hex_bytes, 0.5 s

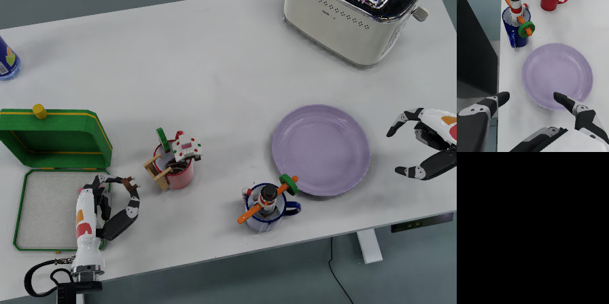R 281 765 309, -67 74 -5, -13 -4 99, 55, tips -7 93 205, -9 170 212, -16 119 145, -37 124 145, -55 128 144. L -181 853 271, 77 11 63, -64 -3 77, 23, tips -16 123 184, -11 174 184, 1 134 131, 21 141 129, 39 150 128. Camera 948, 0 93 37, 100 0 0

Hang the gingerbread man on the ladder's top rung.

8008008008008008006DA80080080080080080080080080080080080080080080080F7EC89A7CF79F7DDFFF800800800800800800800800800800800800800800800
